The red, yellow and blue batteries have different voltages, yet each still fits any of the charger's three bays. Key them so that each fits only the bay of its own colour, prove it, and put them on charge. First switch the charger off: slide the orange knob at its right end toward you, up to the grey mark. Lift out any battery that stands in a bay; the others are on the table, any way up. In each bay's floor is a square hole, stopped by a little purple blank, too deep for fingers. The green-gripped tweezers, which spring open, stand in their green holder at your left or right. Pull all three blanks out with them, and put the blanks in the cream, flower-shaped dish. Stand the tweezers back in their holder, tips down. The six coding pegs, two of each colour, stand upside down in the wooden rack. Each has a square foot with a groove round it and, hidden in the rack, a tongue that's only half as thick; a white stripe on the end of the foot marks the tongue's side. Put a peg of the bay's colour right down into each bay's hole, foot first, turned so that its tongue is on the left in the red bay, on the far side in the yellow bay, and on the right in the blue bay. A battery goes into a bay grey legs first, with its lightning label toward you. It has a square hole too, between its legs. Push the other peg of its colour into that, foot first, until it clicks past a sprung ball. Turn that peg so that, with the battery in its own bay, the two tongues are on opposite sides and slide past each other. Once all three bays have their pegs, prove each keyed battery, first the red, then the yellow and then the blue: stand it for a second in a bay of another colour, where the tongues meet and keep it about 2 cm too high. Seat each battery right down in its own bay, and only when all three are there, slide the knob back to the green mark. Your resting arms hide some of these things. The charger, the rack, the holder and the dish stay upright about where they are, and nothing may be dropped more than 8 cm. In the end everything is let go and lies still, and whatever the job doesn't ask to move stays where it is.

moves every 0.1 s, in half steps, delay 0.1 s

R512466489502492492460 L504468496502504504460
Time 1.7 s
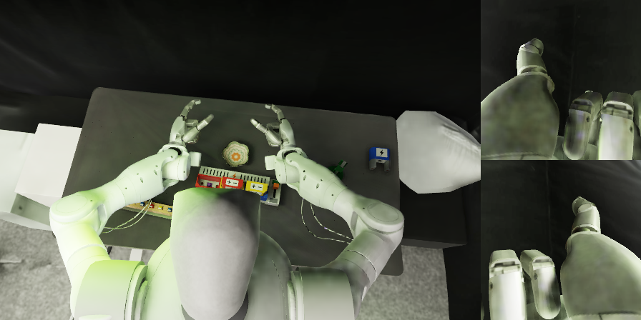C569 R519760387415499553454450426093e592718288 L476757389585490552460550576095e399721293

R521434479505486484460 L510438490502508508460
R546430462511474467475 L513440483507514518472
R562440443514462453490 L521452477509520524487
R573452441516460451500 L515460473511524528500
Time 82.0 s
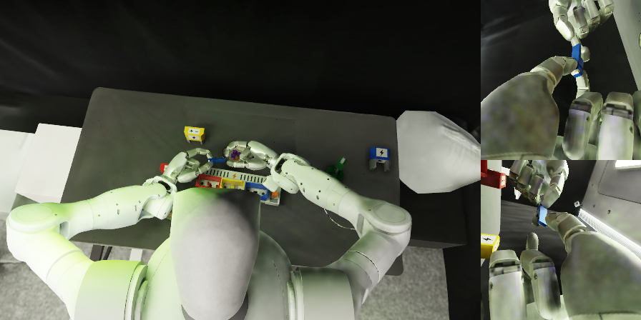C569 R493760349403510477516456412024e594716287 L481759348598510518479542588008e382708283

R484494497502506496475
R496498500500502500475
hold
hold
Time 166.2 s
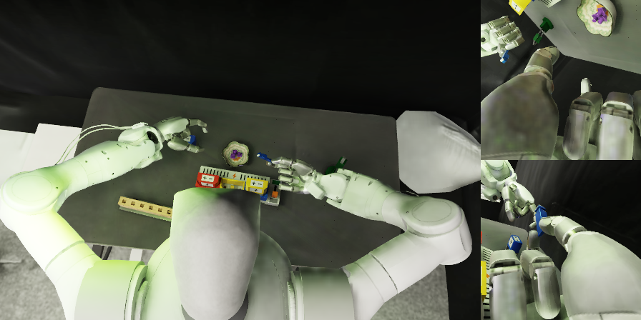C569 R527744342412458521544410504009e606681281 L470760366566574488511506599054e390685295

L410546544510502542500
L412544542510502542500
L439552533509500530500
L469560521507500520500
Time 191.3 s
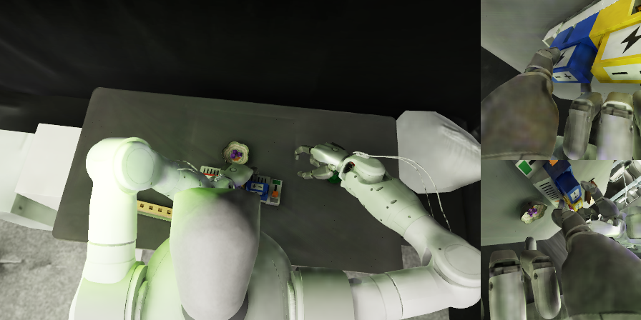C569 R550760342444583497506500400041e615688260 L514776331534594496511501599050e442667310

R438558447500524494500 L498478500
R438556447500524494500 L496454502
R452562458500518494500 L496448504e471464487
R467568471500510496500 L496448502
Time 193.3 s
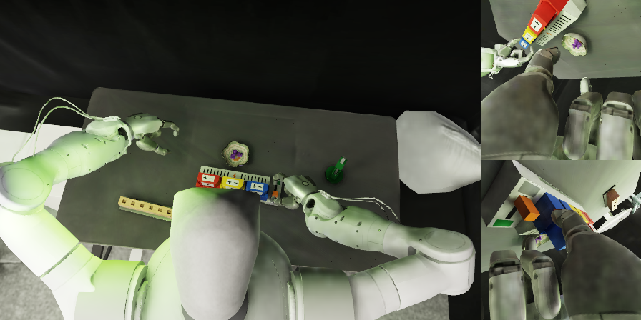C569 R533780328450586508485501401041e613693267 L448753360546588486526502596051e394661292

hold
R500514500
R502530500502502500500
R500534498
R500530498
R498516498498500500468
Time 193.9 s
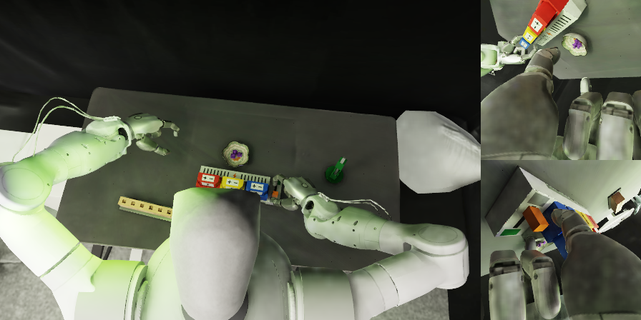C569 R534785328450586510484502401041e612694270 L448753360546588486527502596051e394661292

R498506498498500500468
R500502498500500500493
hold
hold
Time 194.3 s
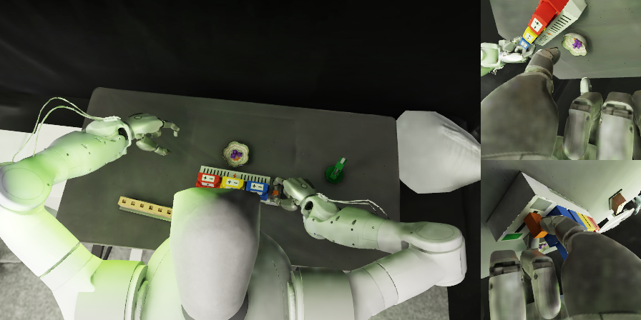C569 R533786328449586510484502401012e611695271 L448753360546588486527502596051e394661292

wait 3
R502500510
R503500520
R505500524
R505500524
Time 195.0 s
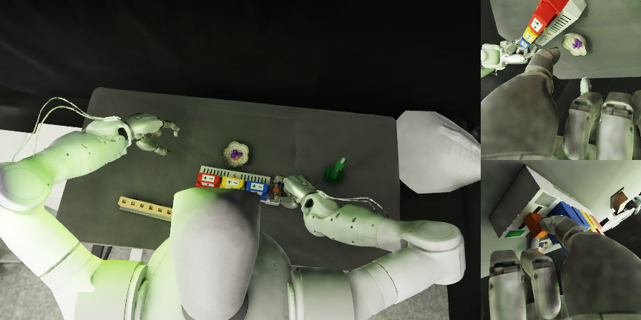C569 R534786331449586510484502401012e611695272 L448753360546588486527502596051e394661292

R505500524
R505500524
R503500514
R500500504
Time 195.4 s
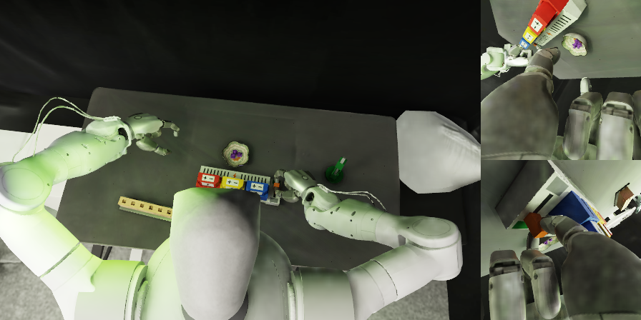C569 R535786335449586509484501401012e610695274 L448753360546588486527502596051e394661292

R502500504
R502500504
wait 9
R502500502500500500525
R502500502500500500525
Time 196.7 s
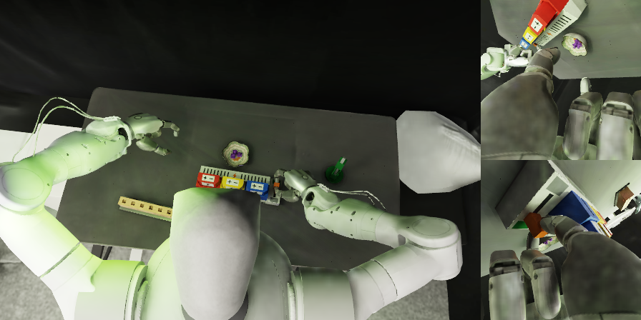C569 R535786335449586509484501401016e610695274 L448753360546588486527502596051e394661292

R500500502500500500512
hold
hold
hold
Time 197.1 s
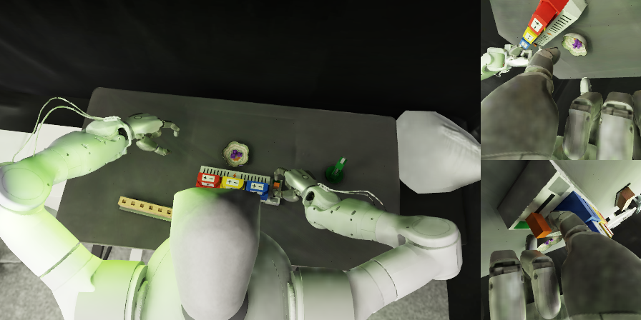C569 R535787336450586509484501401032e610695274 L448753360546588486527502596051e394661292

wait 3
R498460500
R500420500
R533416521500488504500
R564426535500476506500
R572428539500474508500
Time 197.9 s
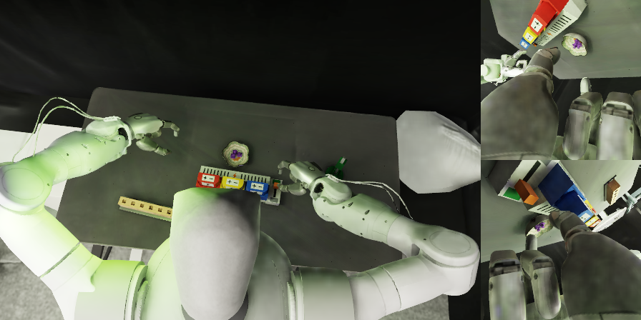C569 R539772338447585505492500400032e613690266 L448753360546588486527502596051e394661292

R570428539500474508500
R570428539500474506500
R570428539500472508500
R537460522500484504500
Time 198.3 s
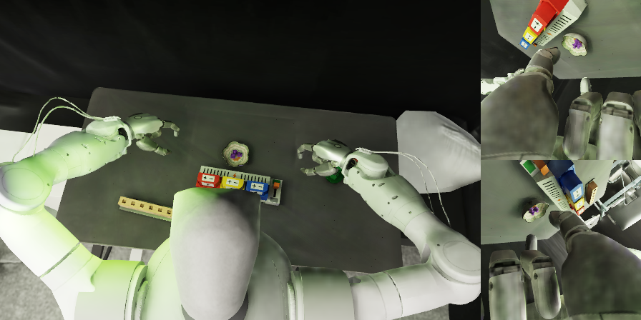C569 R555756347443582493513500401033e615687262 L448753360546588486527502596051e394661292

R504492506
hold
hold
hold
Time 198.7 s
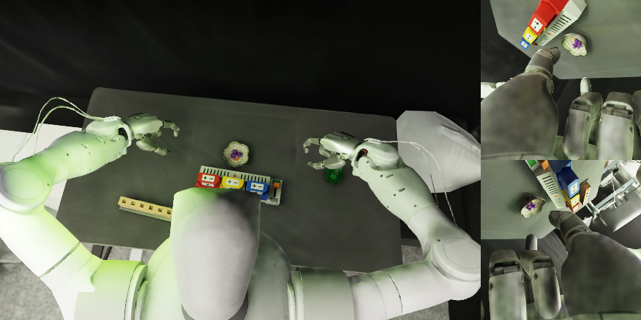C569 R558753348442581491517501401033e614686263 L448753360546588486527502596051e394661292

hold
hold
hold
hold
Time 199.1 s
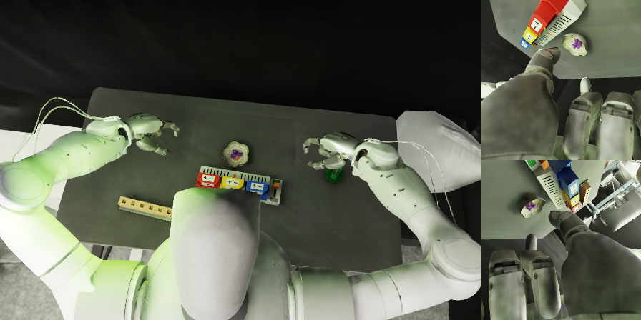C569 R558753348442581491517501401033e614686263 L448753360546588486527502596051e394661292

hold
hold
hold
hold
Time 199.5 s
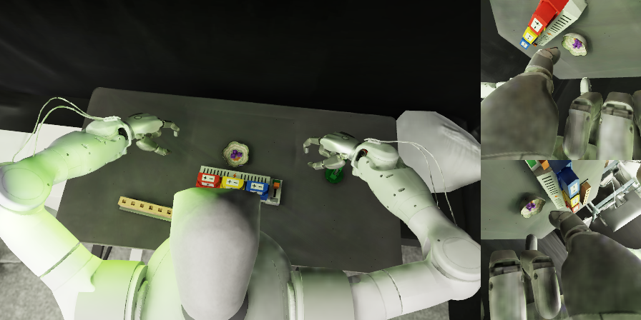C569 R558753348442581491517501401033e614686263 L448753360546588486527502596051e394661292

hold
hold
hold
hold
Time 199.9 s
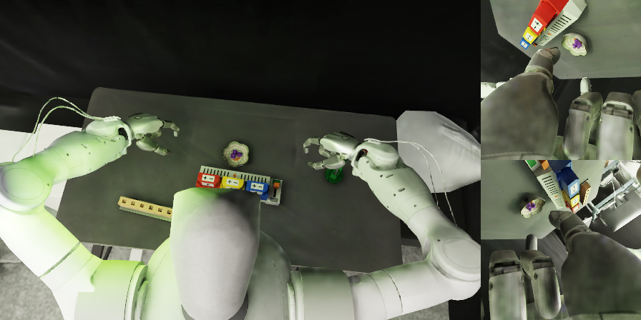C569 R558753348442581491517501401033e614686263 L448753360546588486527502596051e394661292

done
